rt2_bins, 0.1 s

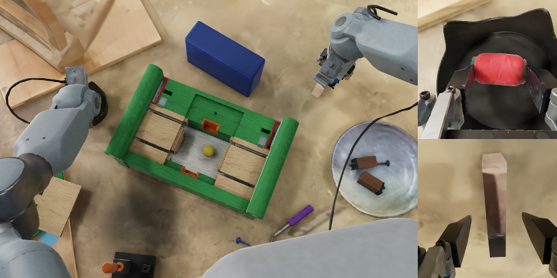R 547 -389 92, 14 -15 -98, 75 66 0, 55. L 625 326 32, 42 14 -90, -2 -99 -16, 48. Camera 109 56 1221, 26 -5 -96, -20 -98 0

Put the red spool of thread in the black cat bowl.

0 128 128 128 128 128 128 114 128 128 128 128 128 128 89
